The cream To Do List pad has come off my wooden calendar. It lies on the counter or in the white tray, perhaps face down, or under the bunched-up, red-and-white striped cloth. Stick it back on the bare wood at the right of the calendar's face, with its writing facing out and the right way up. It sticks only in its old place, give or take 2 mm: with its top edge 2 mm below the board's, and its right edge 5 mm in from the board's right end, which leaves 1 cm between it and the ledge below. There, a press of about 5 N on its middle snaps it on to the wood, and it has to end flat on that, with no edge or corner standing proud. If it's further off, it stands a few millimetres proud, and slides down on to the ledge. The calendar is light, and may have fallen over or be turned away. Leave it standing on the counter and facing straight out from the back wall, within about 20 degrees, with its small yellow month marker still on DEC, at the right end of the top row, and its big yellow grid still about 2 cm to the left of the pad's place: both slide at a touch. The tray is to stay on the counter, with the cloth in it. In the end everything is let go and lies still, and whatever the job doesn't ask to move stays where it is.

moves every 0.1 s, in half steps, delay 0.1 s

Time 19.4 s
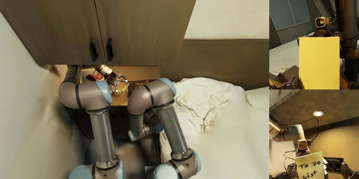C555 R496726405443477579581500559088 L486740415573535441433519428079

L530460480462534512490
L517468483471528514490
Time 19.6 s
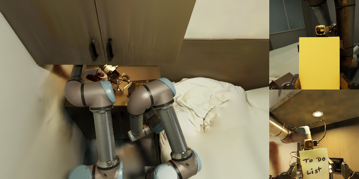C555 R496726405443476579581501559088 L489737414567529432427511432079

L511474484478524513490
L506480487486518510490
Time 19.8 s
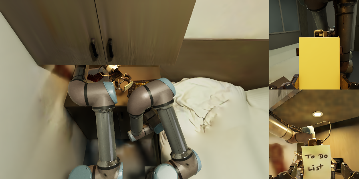C555 R496726405443476579581501559088 L490735413562526426423504437079

L504486490491512507490
L503492494495506503490
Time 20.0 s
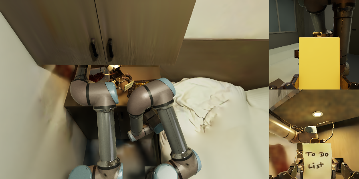C555 R496726405443476579581501559088 L491734412559524423420500440079

L502494498
L502496498
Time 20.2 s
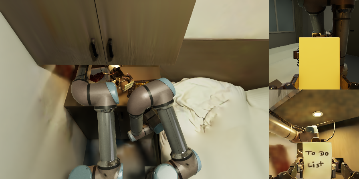C555 R496726405443476579581501559088 L491733412557524421419499441079

L502498498
L502498498
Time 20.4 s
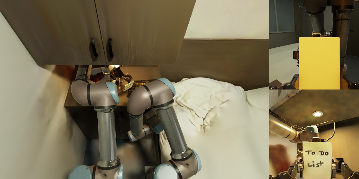C555 R496726405443476579581501559088 L491733411557524421419499441079

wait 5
R495498507
R489496516
R479492531498498500500
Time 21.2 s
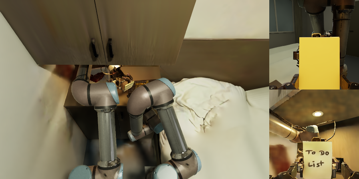C555 R495726405443477579581501559088 L491733411557524421419498441079

R469488542
R466486545
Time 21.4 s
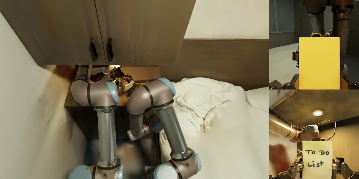C555 R495726407443477579581501559088 L491733411557524421419498441079

R467486543
R472488536
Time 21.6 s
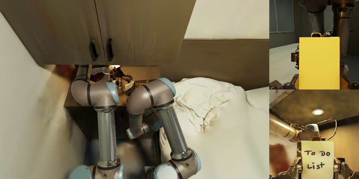C555 R493726410443477579581501559088 L491733411557524421419498441079

R477488531
R485492520
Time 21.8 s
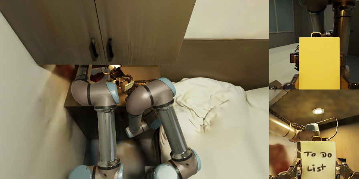C555 R491725412442477579581501559088 L491733411557524421419499441079

R490492513
R495494507
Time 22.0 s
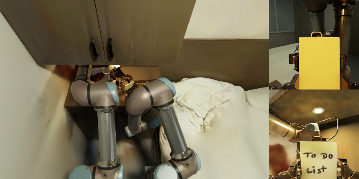C555 R490725413442478579580501559088 L491733411557524421419499441079

R497496504
R498496502
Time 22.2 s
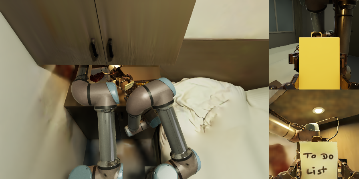C555 R489725414442478579580501559088 L491733411557524421419499441079

hold
hold
R500498502500500502460
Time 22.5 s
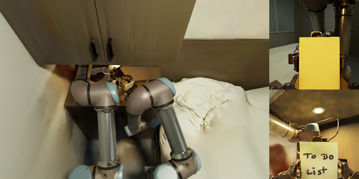C555 R489724414442477579580501559088 L491733411557524421419499441079

R500498502500500502460
R500500500500500502460
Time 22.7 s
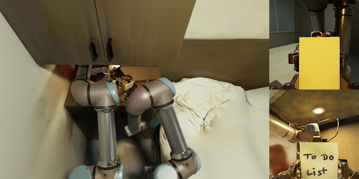C555 R489724414443477579581502559088 L491733411557524421419499441079

hold
R500500500500500500460
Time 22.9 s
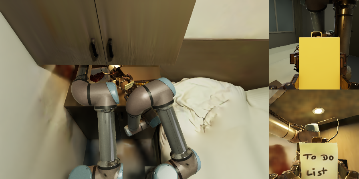C555 R489724414443477579580502559079 L491733411557524421419499441079

R502500500500500500460
R502502500500500500460 L502500502500502500514
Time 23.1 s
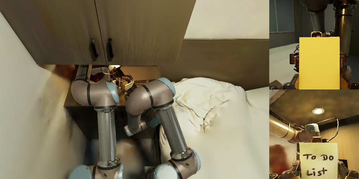C555 R489724414443477579581502559079 L491733411557524421419498441079

L500500502500502500510
L497498508500502500510
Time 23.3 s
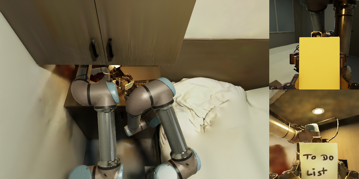C555 R489724414443477579581502559079 L491733411557524421419499441079

L492498513500500500510
L482494525500500500509
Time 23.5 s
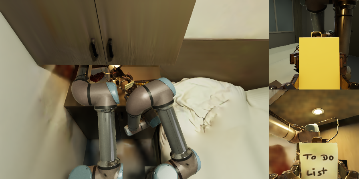C555 R489724414443476579581502559079 L491732412556524421419499442083

L474492534
L472492534
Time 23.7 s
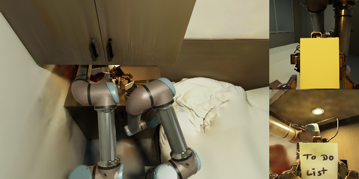C555 R489724414443477579581502559079 L490732413556524421419499442088

L477494531
L483496519
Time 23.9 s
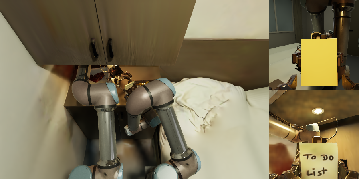C555 R489724414443477579580502559079 L489731415556524421419499442088

L490500513
L493500507
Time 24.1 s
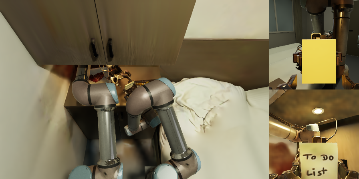C555 R489724414443477579580502559079 L487731417556524421419499442088

L495502503
hold
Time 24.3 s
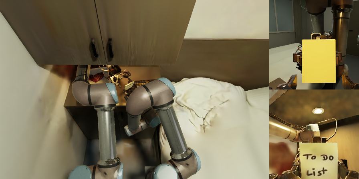C555 R489724414443477579580502559079 L487731417556524421419499442088

hold
hold
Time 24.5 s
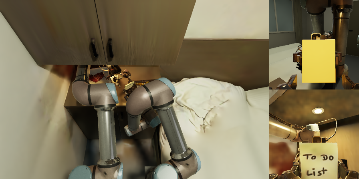C555 R489724414443477579580502559079 L487731417556524421419499442088

hold
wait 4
R508504503496502499490 L511504506505498497460
